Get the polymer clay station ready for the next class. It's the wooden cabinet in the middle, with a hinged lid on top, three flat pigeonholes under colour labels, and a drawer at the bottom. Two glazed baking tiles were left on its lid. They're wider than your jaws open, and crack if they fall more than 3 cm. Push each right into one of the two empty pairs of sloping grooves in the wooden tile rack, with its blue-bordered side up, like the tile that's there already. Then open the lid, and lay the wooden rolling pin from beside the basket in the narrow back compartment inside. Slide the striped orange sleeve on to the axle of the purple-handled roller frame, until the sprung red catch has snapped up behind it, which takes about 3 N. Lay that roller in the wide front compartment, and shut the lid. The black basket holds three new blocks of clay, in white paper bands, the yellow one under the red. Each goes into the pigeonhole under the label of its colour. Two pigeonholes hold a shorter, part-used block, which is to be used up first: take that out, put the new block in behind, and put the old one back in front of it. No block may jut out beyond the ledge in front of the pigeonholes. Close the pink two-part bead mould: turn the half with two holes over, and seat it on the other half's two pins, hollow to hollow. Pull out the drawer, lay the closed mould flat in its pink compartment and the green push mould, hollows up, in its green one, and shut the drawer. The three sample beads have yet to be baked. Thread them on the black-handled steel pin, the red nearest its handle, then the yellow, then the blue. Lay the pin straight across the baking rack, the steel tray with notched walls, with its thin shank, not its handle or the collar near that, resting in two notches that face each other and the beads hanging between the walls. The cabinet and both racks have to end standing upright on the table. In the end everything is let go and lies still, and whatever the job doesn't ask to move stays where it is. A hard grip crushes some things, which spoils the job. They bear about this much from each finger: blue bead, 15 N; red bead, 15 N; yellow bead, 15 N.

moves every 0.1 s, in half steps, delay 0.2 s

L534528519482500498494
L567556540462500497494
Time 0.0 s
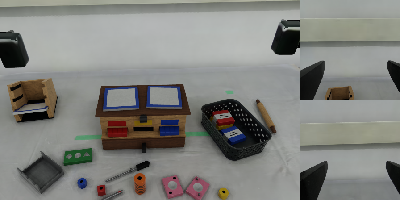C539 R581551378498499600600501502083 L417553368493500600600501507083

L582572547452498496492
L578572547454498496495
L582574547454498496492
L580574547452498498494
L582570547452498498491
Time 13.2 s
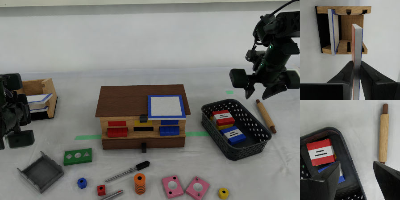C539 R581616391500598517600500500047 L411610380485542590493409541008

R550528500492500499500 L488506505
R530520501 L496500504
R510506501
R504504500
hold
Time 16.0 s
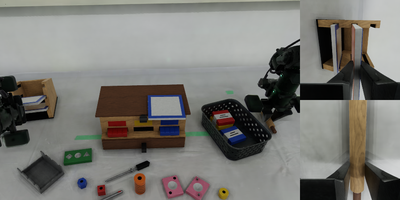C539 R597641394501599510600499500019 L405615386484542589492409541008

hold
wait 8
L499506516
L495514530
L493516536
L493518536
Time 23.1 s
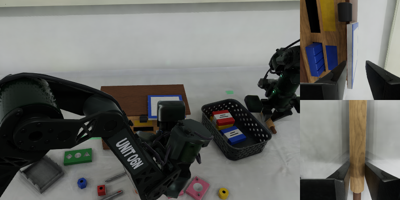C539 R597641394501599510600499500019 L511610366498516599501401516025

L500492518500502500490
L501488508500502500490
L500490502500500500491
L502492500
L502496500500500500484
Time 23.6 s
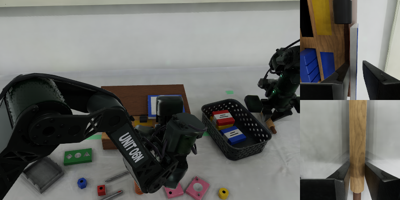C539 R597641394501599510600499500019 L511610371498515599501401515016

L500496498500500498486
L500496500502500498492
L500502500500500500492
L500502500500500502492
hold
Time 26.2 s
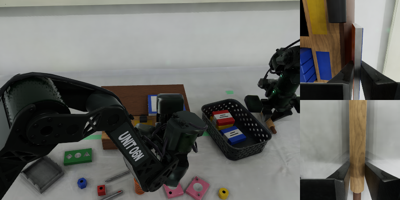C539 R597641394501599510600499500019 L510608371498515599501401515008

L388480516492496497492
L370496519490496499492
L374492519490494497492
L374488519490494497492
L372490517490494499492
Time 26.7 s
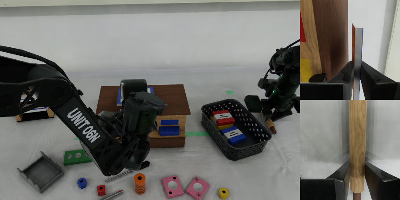C539 R597641394501599510600499500019 L487602374494521598500402521008

L372490517492496499492
L372490517492496499492
L372492517490496501492
L372492517490494501492
L372498517492494501492
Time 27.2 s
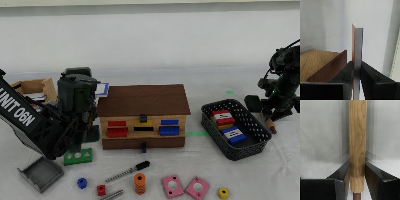C539 R597641394501599510600499500019 L455600379490530595497405530008

L374496519492496499492
L374502519492496499492
L374506517490496499492
L392512517492496499492
L408516514494496499492
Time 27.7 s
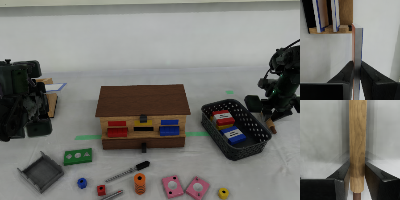C539 R597641394501599510600499500019 L419601383485540591494408539008

L441514509
L461508507498498502492
L488502505
L496498504
hold
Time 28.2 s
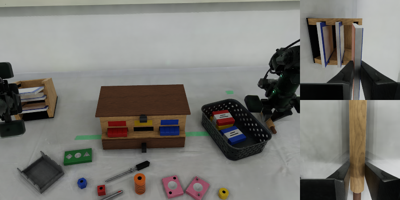C539 R597641394501599510600499500019 L406605385483544588493410543008

hold
L500496502
hold
L500496502
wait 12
L499500506502500498492
L499504510504502498492
L498504518
L498506520
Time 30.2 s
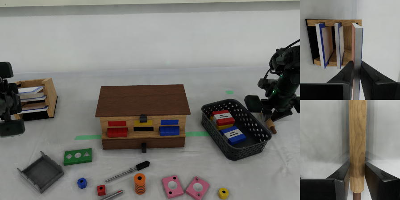C539 R597641394501599510600499500019 L406605386483543589493410542008

L496506518
L499506516
L499506510
L499504506
L500500504
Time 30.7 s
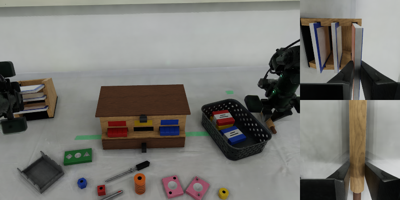C539 R597641394501599510600499500019 L405606390484542589492409541008

hold
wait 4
L497508516
L495514530
L493516536
L493516536
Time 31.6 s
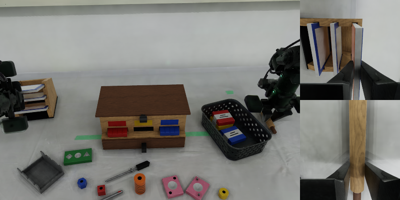C539 R597641394501599510600499500019 L404608392484542589492409541008

L493514538
L493516536
L493514530
L496512524
L496508518
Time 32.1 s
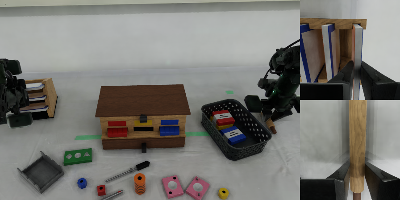C539 R597641394501599510600499500019 L402612402484542589492409541008

L499506512
L500504504
hold
hold
hold
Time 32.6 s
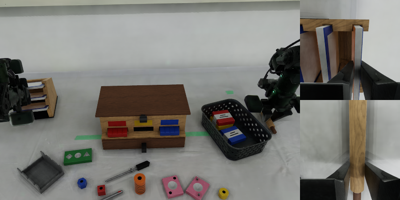C539 R597641394501599510600499500019 L402613404484542589492409541008

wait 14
L500500500500500500514
L500498500500500500514
L500500498500500500512
hold
hold
hold
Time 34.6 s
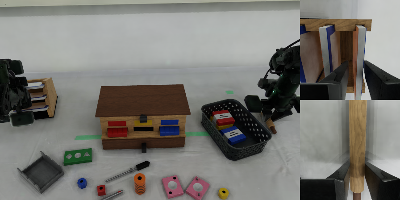C539 R597641394501599510600499500019 L402614404484542589492409541021

hold
L507488468
L515474437500500502500
L554478430500506522500
L586490439501512540500
L607494443501516552505
L611494443503516554505
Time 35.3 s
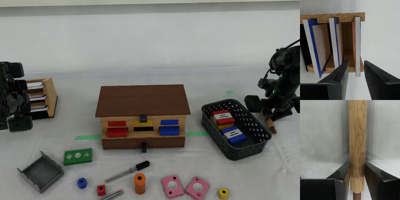C539 R597641394501599510600499500019 L409610394483540590502409541021

L613492442503518554506
L614492440503518554500
L613492442501518554500
L613490442501516556500
L617494442501518556505
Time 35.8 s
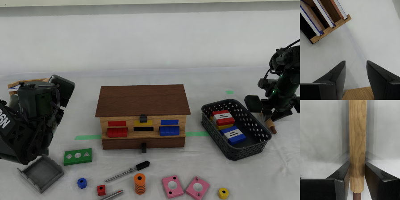C539 R597641394501599510600499500019 L437607379483529594551421534028

L617498444501518556505
L615500450501518556506
L619502452503518556500
L622510458503518556505
L622516464501518556500
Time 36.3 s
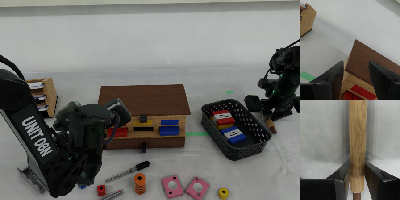C539 R597641394501599510600499500019 L466606366488520597588457520034

L606520479500516548500
L589524492501514540500
L556520499502508526500
L536514501501504516500
L516508501501502506500
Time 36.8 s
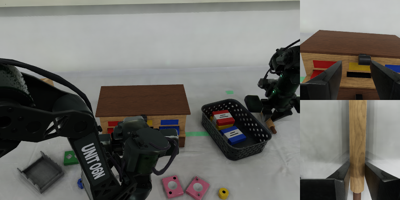C539 R597641394501599510600499500019 L492611360496515599600497504037

L506502501
hold
hold
hold
hold
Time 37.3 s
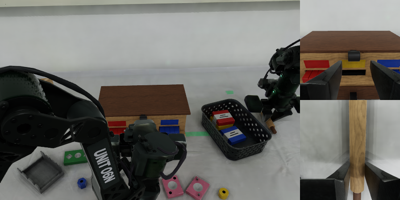C539 R597641394501599510600499500019 L495612360497513599600501503037

hold
L498504520
L497508540500498502500
L496506542
L499506534
L500504522
L499502514
L497502506498498500495
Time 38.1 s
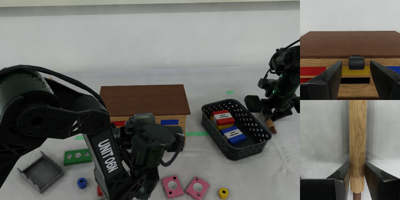C539 R597641394501599510600499500019 L495614368496514599600501503037

L500500502500500500495
L502500500500500500494
L498500500500500500494
L500500500500500500494
L500500500500500500494
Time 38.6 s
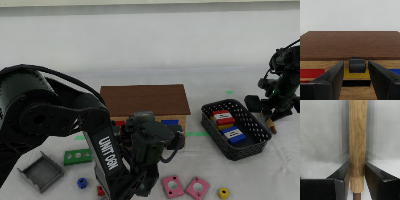C539 R597641394501599510600499500019 L495614369496514599600501503031

L500500500500500500494
L500500500500500500494
L500500502500500500494
L500500500500500500494
L500500500500500500494
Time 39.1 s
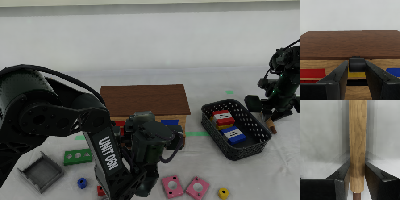C539 R597641394501599510600499500019 L495614369497514599600502503020

L500500500500500500495
L500500500500500500495
L500462504498500500507
L497426506496500500500
L497410516494500499500
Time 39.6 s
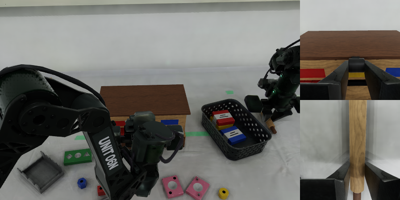C539 R597641394501599510600499500019 L495612369497515599600502503020

L496412526
L495418538494500501500
L496422548494500501500
L497428558494500499500
L496436564
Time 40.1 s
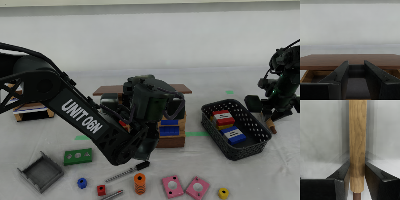C539 R597641394501599510600499500019 L495593375496519598600502503020

L496446572494500501500
L495454578494500501500
L497466582494502501500
L497476584494500501500
L497488586494500501500
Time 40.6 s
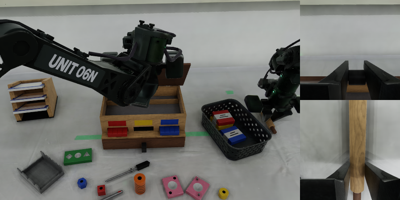C539 R597641394501599510600499500019 L494578393496523597600501504020

L496498590492500501500
L496512590492500501500
L499520586492502501500
L500528572494502501500
L499532562
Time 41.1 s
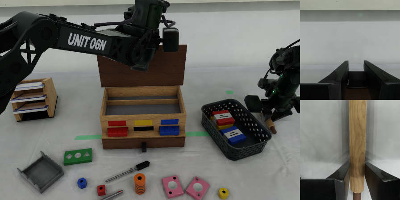C539 R597641394501599510600499500019 L493575415496528596600500504020

L501526540
L500524524496500502500
L499516510
L502514502
L502514500
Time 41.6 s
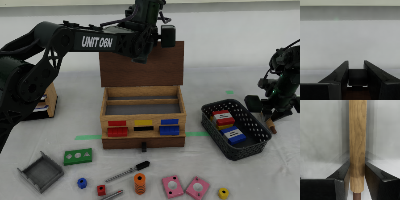C539 R597641394501599510600499500019 L493579427496530595600500504020

L502514500
L502512500
L500512498
L500510498
L500512498
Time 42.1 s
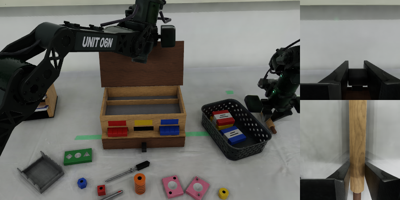C539 R597641394501599510600499500019 L493579427496530595600501504020

L502512500
L500512500
L500510500498500502520
L498512500496500502520
L500506498498500502513
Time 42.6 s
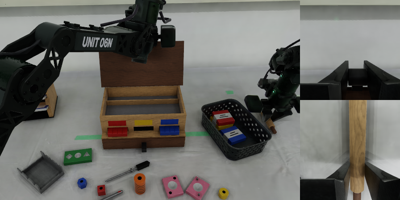C539 R597641394501599510600499500019 L493581427496531595600501504026

hold
hold
hold
hold
hold
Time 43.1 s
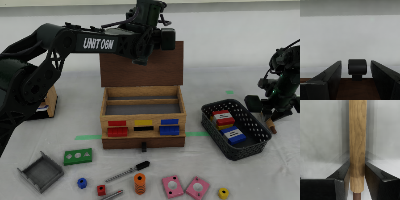C539 R597641394501599510600499500019 L493582427496532595600502504039

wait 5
R496464502500498500490 L501488468
R492428501500496500490 L502478434
R460408497506478495490 L502488406494498497500
R431408490509464491490 L497488397491494493500
R403422486511450489490 L494512387483490492500
R397432483513446487490 L492528381478488494500
R392448477513442485490 L488538381477486492500
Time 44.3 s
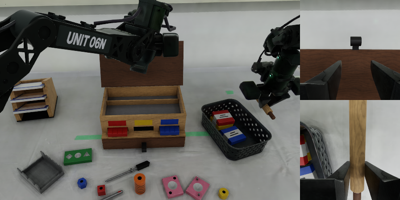C539 R587623393502599515598496518019 L493579407494537593600501506039

R386456476515440485490 L490540381477488492500
R382468474515436485490 L490542383477488492500
R380476474515436485490 L490546385477488492500
R377482479515436485490 L490548385479486492500
R375486485515436485490 L494552385479488492500
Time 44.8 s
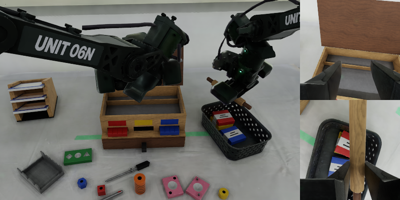C539 R559611387502596528575480563019 L490588377486556582598498518039

R376490497515438485490 L494552387479488492500
R375492505515438485490 L494556387477488492500
R376494517513440485490 L494558389477488492496
R379494528513444487490 L496560387479488492500
R398492537511456491490 L494562389479488492500
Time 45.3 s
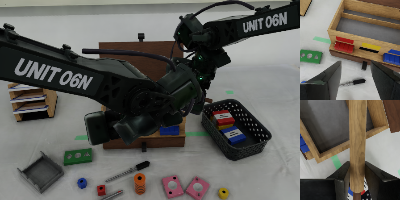C539 R524609387493591540522462590019 L487602345480572566595498531038

R416494543509466493490 L495564391479490492500
R447496534505480494490 L495568391479490492500
R468498521504488496490 L495568393478488494500
R487502509500494498490 L496564409480490494500
R496502504 L496556425484492495500
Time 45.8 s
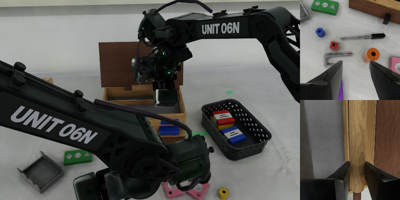C539 R506608395487589544497456590019 L486616320479583552592499540036

L498540452490496497500
L501524470494496497500
L501510488
L502504496
hold
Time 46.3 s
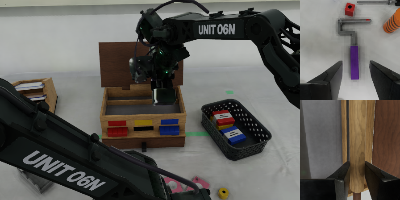C539 R506608396487589543495456590019 L484626306478588542589501545036

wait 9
R494526520496500502490 L495530516
R489554539492500501490 L489560529
R493554536494500499490 L486562527
R496536520 L490546519
R495522508 L493530511
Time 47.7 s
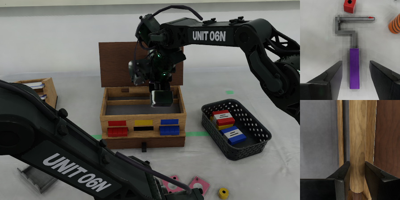C539 R504614400487590541496459591019 L483634309479588542589500546036

R497514506 L495520510
R502506504 L497512508
L498508502
L498504500500498500471
L498502500500500500471
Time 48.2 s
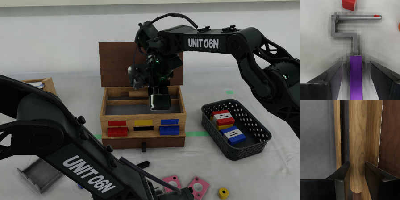C539 R504619402487591540495459591019 L482640311479588541589500546036

L500500500500500500483
L498500500500500500492
L498502500500500500492
L500500500500500500492
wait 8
R500500500500500500514 L494468499
R500500500500500502507 L490436499500500496490
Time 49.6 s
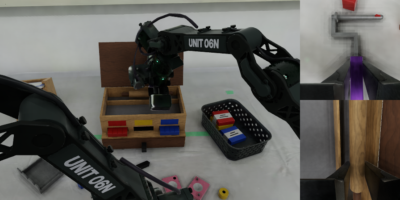C539 R504619402487591540495459591019 L482640312478588542589500546016

R500500498498500502505 L468414497503504486490
L448410500506506478490
L438410497506508474490
L440408497506508474490
R505472484 L440410497506506474490
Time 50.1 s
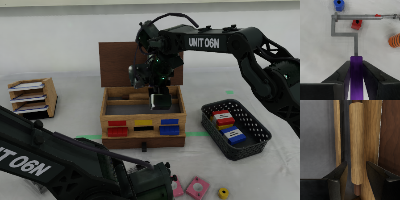C539 R504618402486591540495459591027 L475623311489589544589489544016

R509438471 L442412497506506476490
R504430448496506500500 L452426498506506480490
R496444429490512499500 L460440499505504484490
R488476403482522498508 L472460498503502490490
R482500386478530500508 L482474498501502492490
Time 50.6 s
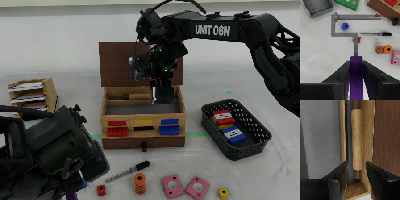C539 R504608395487591538497461592027 L461603311509587548587470538016

R478520378476532500510 L494486499
R478530380474532500506 L500494500
R478536382476530500509
R476536383476530500506
R480540384476532498508
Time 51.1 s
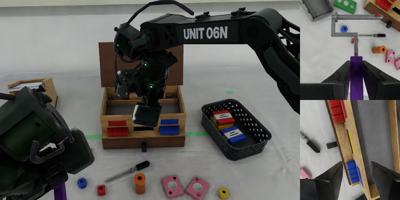C539 R500610367496597523521478595040 L459598310514587548586466537016

R478538386476530500506
R483532400480526500507
R483526414482522500500
R489516445488514499500
R493508463492510499500
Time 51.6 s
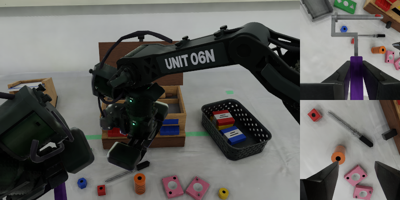C539 R494619337500600504545496589052 L459598311514587548586466537016

R495502484
R499502494
hold
hold
hold
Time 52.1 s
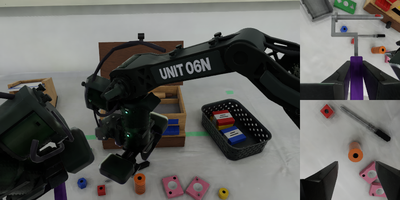C539 R493620333501600501550499587053 L459598311514586548586466537016

hold
R502532498
R504564496
R504564496
R502546498
R500530500
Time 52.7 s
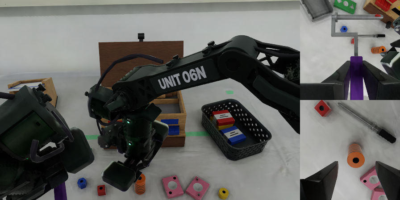C539 R494628333501600500550499587053 L459598311514586548586466537016

R500524500
R500512500
R500510500
R500504500500500500464
R500502500500500500464
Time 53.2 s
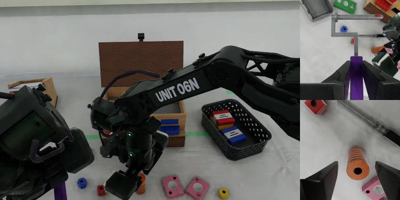C539 R494634333501600500550499587053 L459598311514586548586466537016

R502500502500500500476
R502500502500500500490
R500500498500500500490
R500502498500500500490
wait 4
R504464500502502502490
R510428501503502506490
R538404501512504529490
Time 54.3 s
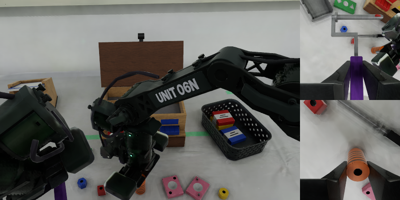C539 R494633333500600501550499587028 L459598311514586548586466537016

R564402502518504548490
R576402503523504558490 L545504516505524490490
R574398500523504558490 L590504532508548481490
R574400500523504558490 L613506538508562477490
R576400501523504556490 L611506536506560476490
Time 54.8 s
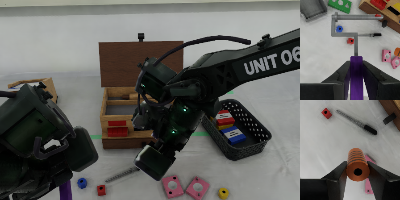C539 R507610333469594514552505585028 L464598313522585548588461528016

R566414500520504548490 L610506534506558476490
R554426499518504542490 L608506533508558475490
R536452497512502529490 L592504528508550479490
R524468498507500517490 L576502525506542482490
R510484501503500506490 L551502516503528488490
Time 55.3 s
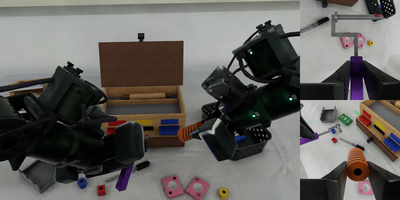C539 R522589333434569530552513585028 L491600321561573530579442482016

R504496500 L531500509501516492490
L514502503500508498490
L504502500
hold
hold
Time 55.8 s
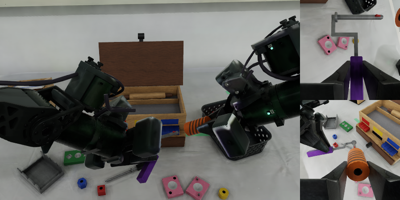C539 R524586333431565531551513585028 L501601325571568520570436468016

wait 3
R492508503
R483516507
R481516506
R483516507
R483514509
